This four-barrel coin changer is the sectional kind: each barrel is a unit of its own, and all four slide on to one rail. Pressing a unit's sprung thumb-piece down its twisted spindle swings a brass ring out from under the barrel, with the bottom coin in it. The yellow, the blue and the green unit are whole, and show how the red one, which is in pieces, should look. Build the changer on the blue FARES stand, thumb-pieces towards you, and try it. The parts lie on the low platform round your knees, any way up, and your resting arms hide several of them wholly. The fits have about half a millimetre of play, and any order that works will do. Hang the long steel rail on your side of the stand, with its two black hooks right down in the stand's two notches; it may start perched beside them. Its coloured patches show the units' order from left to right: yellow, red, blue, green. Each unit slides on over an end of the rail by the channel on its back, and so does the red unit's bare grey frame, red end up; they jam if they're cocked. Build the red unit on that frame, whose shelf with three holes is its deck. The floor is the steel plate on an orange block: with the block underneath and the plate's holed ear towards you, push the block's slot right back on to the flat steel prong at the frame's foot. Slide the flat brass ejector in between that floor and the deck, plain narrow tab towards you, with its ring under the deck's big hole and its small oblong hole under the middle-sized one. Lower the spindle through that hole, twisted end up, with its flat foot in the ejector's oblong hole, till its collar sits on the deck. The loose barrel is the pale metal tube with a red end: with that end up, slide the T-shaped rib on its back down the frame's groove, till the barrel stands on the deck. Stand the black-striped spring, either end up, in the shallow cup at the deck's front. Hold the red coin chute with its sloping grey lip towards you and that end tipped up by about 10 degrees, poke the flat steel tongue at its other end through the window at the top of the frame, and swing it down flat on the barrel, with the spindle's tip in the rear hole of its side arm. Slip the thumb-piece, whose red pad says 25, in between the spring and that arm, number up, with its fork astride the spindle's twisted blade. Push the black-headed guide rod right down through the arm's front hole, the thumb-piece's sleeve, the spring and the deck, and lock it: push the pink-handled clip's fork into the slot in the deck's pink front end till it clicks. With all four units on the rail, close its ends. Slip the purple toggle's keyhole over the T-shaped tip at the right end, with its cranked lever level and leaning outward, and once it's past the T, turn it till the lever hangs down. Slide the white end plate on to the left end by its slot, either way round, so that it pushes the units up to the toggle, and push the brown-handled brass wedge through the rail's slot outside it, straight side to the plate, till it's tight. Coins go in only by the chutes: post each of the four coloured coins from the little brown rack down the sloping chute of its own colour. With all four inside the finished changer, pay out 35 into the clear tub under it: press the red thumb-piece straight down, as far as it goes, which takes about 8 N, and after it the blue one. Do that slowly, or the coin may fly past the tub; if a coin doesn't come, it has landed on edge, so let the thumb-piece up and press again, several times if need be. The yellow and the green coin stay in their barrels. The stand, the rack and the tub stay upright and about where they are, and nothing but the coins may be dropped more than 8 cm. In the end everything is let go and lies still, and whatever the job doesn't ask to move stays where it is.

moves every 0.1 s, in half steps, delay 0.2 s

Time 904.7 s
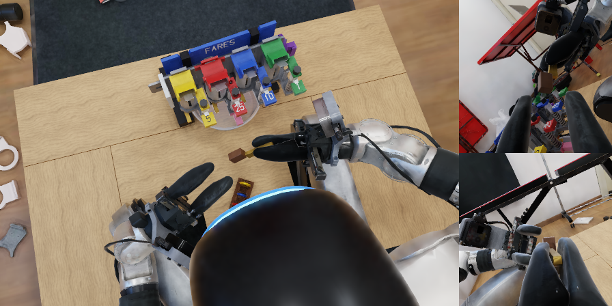C577 R509625281401493492490541590006e588611259 L496628273576473559558569457029e471639207

R487498531484506496495e489514506
R484496534479508494495e486516507
R484494534477508493495e484518508
R485492531475504492495e484518508
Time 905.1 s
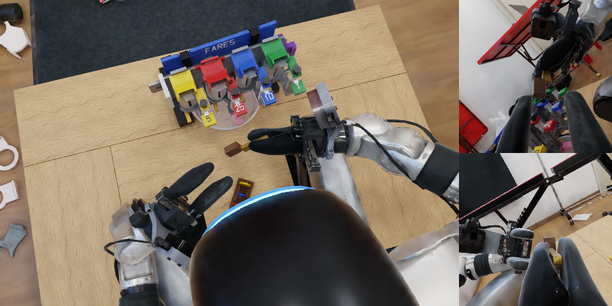C577 R506625285400496495494550586006e586613260 L496628273576473559558569457029e471639207

R486490524473502493495e481518510
R488486519470500494495e480518511
R489482511472496495495e478518511
R490480504474494496495e478518511
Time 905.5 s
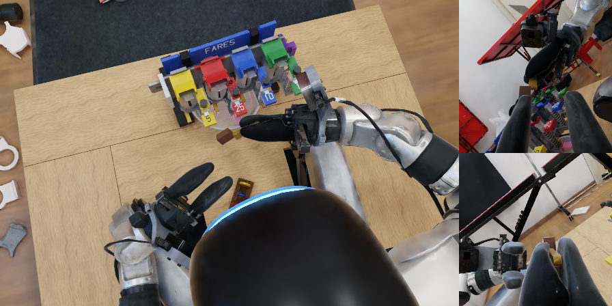C577 R504623289400499497497562579006e583616262 L496628273576473559558569457029e471639207

R493480497474490496495e478516511
R496478490476488496495e478514511
R497478486479486498495e479514509
R501478483483486499495e482512508
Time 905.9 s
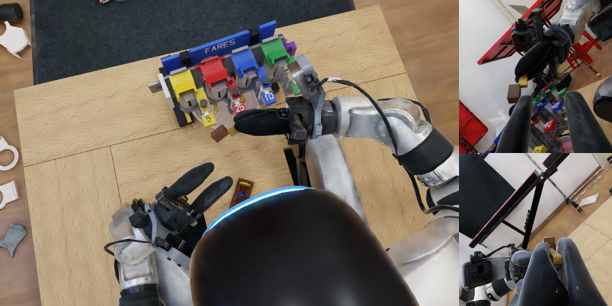C577 R502621289400501492495573568006e580619263 L496628273576473559558569457029e471639207

R502482486487488499495e484508507
R502484486489490500495e489506506
R500486489493494501495e492504503
R500490494e495502502
